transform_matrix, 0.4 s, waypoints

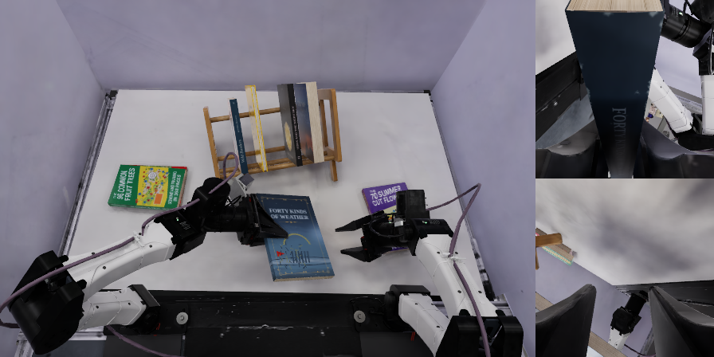R 173 -189 86, 30 53 -80, -84 -25 -48, 50. L 152 -22 184, 15 -90 -41, 14 -39 91, 15. Camera -157 14 953, 51 -1 -86, -1 -100 0
right matrix: 0.454 -0.840 0.297 0.173 -0.811 -0.252 0.528 -0.189 -0.369 -0.481 -0.795 0.086; gripper: 0.050
left matrix: 0.977 0.145 0.154 0.152 0.200 -0.388 -0.900 -0.022 -0.070 0.910 -0.408 0.184; gripper: 0.015

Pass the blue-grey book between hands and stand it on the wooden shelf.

right matrix: 0.694 -0.575 0.434 0.183 -0.631 -0.193 0.752 -0.165 -0.348 -0.795 -0.497 0.144; gripper: 0.055
left matrix: 0.993 0.060 0.100 0.151 0.111 -0.206 -0.972 0.005 -0.038 0.977 -0.211 0.208; gripper: 0.000
